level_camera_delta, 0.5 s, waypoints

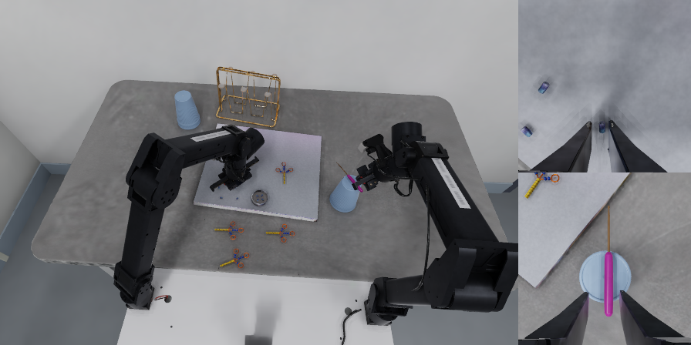R 293 687 459, -24 89 39, 87 1 50, 23. L -62 825 514, -8 99 7, 78 2 62, 12. Camera 853, 1 82 57, 100 -2 0

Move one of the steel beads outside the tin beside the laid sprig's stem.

R499500500501500500501 L500504500500500500488
